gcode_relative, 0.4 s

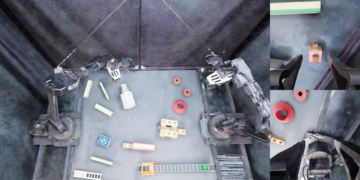R 192 -396 232, 0 0 -100, 35 -94 0, 55. L 351 180 45, 1 0 -100, 90 43 1, 56. Camera -188 18 1056, 40 2 -92, 0 -100 -2

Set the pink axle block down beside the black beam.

T1 G91 G1 X0.0 Y0.0 Z0.0 A0.0 B0.0 C0.0 S56.1
T2 G91 G1 X-0.3 Y-0.1 Z-13.0 A0.0 B0.0 C0.0 S56.3
